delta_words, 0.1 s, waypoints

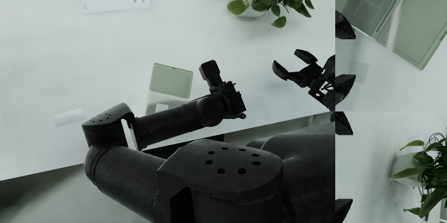R 606 769 245, -36 59 72, 89 1 45, 105. L 271 789 42, 0 100 0, 93 0 37, 63. Camera 857, 17 98 2, 99 -17 0

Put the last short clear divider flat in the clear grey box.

L right 23 down 22 away 6 cw 9 open 1
